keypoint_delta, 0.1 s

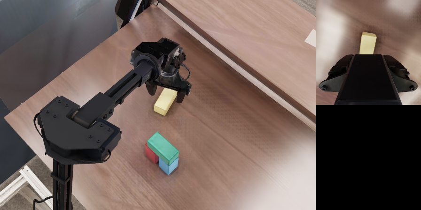R 19 766 419, 0 100 -1, 95 0 -31, 50. Camera 829, 0 89 45, 100 0 0

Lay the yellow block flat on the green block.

R498507505499499509501499491
